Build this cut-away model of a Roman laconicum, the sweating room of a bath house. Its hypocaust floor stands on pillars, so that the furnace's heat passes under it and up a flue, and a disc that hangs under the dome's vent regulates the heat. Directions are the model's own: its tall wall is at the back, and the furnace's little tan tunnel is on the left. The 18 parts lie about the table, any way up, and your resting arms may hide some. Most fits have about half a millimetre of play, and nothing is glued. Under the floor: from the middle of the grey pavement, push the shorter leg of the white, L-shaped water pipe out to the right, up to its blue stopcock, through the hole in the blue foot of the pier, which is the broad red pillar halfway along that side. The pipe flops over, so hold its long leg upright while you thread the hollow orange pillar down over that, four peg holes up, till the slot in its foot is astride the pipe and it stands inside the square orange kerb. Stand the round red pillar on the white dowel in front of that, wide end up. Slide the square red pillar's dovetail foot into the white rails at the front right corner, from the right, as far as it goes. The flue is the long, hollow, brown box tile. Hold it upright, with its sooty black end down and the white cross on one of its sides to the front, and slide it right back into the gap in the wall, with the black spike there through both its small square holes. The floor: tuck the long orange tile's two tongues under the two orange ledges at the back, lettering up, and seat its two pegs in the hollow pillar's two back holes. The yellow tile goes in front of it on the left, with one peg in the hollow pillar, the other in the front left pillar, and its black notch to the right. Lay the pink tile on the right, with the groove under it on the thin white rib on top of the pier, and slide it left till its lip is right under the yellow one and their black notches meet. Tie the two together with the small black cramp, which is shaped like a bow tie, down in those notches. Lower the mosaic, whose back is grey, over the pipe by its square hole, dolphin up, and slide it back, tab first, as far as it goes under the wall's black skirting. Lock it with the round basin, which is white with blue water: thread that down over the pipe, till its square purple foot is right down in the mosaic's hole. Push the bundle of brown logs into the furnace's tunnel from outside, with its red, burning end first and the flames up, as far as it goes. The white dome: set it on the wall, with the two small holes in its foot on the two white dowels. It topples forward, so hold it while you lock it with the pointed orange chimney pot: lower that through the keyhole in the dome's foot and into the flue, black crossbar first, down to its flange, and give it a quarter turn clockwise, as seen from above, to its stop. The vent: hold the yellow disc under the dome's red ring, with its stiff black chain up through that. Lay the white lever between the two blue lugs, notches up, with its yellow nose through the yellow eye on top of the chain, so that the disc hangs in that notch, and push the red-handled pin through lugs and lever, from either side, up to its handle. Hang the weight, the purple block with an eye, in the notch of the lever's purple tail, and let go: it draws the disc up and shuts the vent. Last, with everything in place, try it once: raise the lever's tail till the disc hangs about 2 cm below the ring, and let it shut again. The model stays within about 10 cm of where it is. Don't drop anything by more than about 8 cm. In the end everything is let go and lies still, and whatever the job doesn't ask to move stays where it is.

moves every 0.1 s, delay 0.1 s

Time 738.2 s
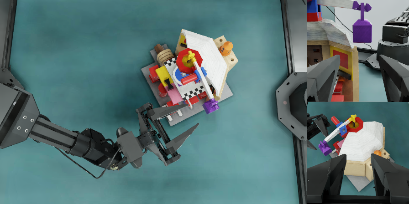C578 R574599302416553516521504598030 L531657277585473546548502413046

L497494498
L497495497
L497495497
L497495497
L497495497
L497495497
L497495496
L497495497
L498494497
L497495497
L497495496
L498494497
L497494496
L498494497
L497493497
L497495497
L497494496
L497495497
L498495497
L497495497
L498494497
L498494497
L496489503499500499460
L494482509499499498460
L494479516498498498468
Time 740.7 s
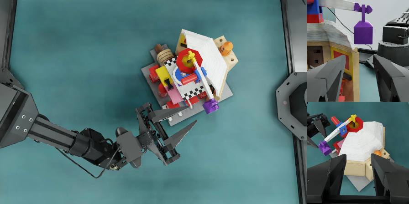C578 R574599302416553516521504598030 L531655278584473546548501413012

L494478519498497499489
L499480521498497499500
L503484519
L505490514
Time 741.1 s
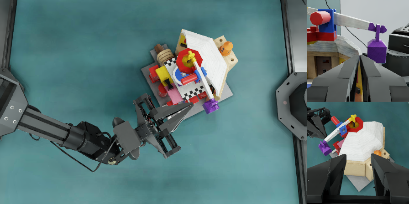C578 R574599302416553516521504598030 L530650284583473549550498414000

L506492510
L505492506
L503492504
L502492503
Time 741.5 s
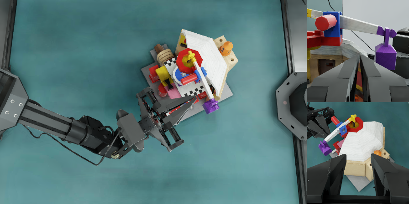C578 R574599302416553516521504598030 L532649286583474549551499414000

L501493501
L501492502
L501493502
L501493502
L501493502
L500494502
L500494501
L500494501
L500494502
L500494501
L500495501
L500494502
L500495501
L500494501
L500495502
L500495501
L500495501
L500495502
L500495501
L500495502
L500497501
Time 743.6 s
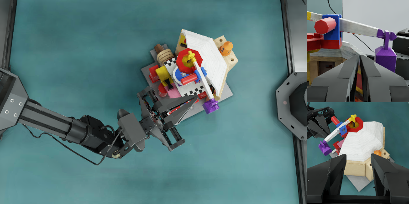C578 R574599302416553516521504598030 L532648286583473549551499414000

L500497500
L500498500
L505495504501499500500
L510492507
L513492509
L513494510
